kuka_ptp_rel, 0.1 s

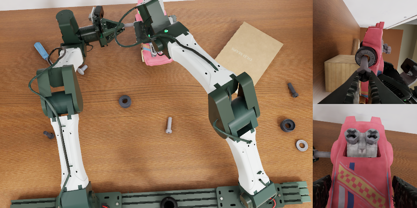R joints 29 135 117 -30 15 16, 557 18 144, 70 9 -71, 14 -99 1, 88. L joints 5 159 117 31 83 -81, 595 136 97, 22 -98 -2, 3 -1 100, 18. Camera 16 28 886, 33 -1 -94, -5 -100 -1

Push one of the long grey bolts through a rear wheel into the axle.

R: GRIP(73.6)
L: PTP_REL {A1 -0.10, A2 -0.02, A3 -0.14, A4 0.29, A5 -0.10, A6 -0.19}
L: GRIP(3.8)
